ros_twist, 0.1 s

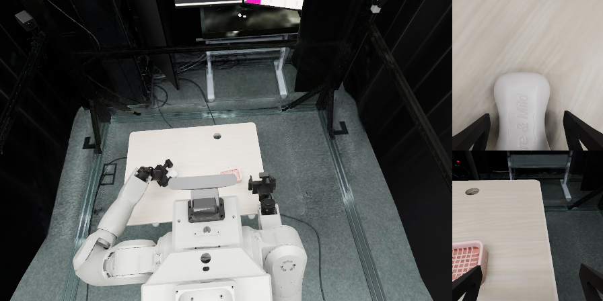R 444 -249 131, 93 1 -37, 0 -100 -1, 89. L 538 239 22, 30 -48 -82, -84 -55 1, 67. Camera -147 -49 1407, 51 -3 -86, -8 -100 -1

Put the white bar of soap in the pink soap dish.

right_twist: {linear: {x: 0.000, y: 0.000, z: 0.000}, angular: {x: 0.00, y: 0.00, z: 0.00}}
right_gripper: {position: 0.089}
left_twist: {linear: {x: -0.002, y: 0.011, z: 0.006}, angular: {x: 0.00, y: 0.00, z: 0.00}}
left_gripper: {position: 0.026}
